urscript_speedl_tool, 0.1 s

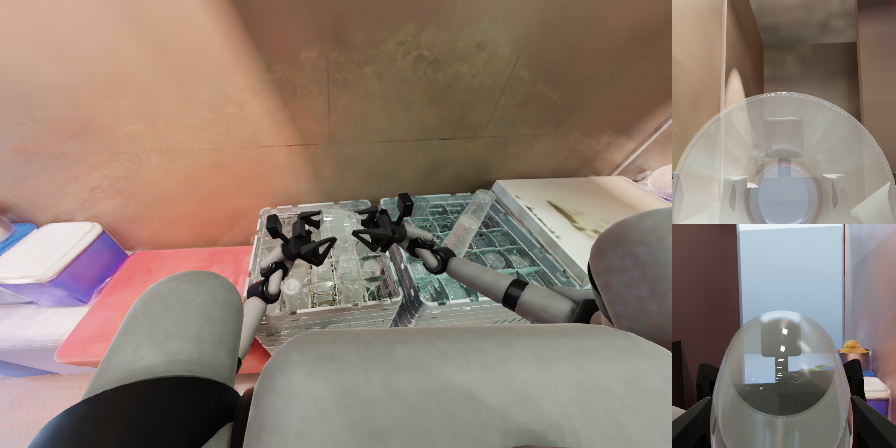R 43 366 359, -92 -38 -11, -13 1 99, 57. L -17 362 350, 79 -61 11, 14 0 -99, 89. Base. Camera 1410, 0 71 70, 100 0 0

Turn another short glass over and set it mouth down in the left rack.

speedl(in_tool([0.008, -0.020, -0.012, 0.12, 0.01, 0.02]), a=5) # right
rq_move(210) # right
speedl(in_tool([0.010, 0.001, -0.018, 0.00, 0.00, 0.00]), a=5) # left
rq_move(0) # left
set_base([0.000, 0.000, 0.00])
